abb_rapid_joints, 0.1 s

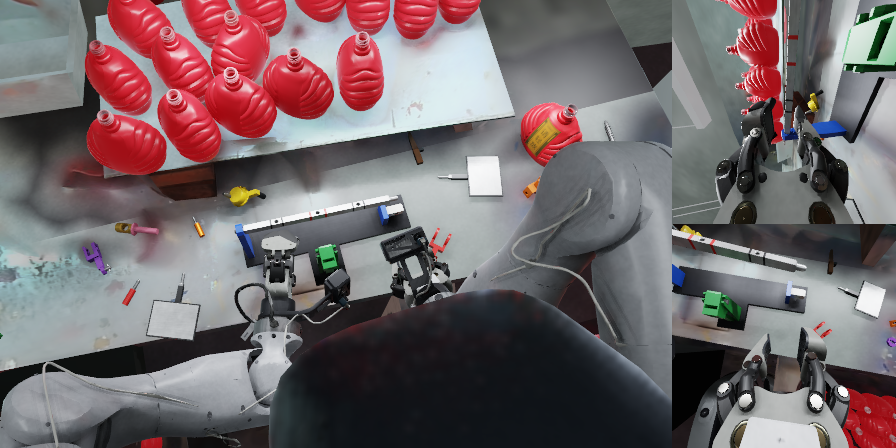R joints 23 -82 -71 -127 92 28 -71, 365 -150 122, 76 4 -65, 12 -99 9, 39. L joints 24 -64 31 -96 122 36 -71, 450 56 137, 95 -26 -16, -16 1 -99, 23. Camera 163 35 1042, 31 -8 -95, -26 -97 0
T_ROB_R: MoveAbsJ [22.7,-82.4,-70.7,-126.8,91.8,27.7,-70.9], vmax, fine, tool0;
T_ROB_R: g_MoveTo 39.0;
T_ROB_L: MoveAbsJ [23.6,-64.0,30.7,-96.4,121.5,35.6,-71.5], vmax, fine, tool0;
T_ROB_L: g_MoveTo 23.0;

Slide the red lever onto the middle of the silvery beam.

T_ROB_R: MoveAbsJ [25.0,-84.6,-72.7,-127.2,88.9,29.9,-66.9], vmax, fine, tool0;
T_ROB_R: g_MoveTo 39.6;
T_ROB_L: MoveAbsJ [26.0,-59.1,31.0,-102.3,127.3,34.2,-74.1], vmax, fine, tool0;
T_ROB_L: g_MoveTo 24.1;
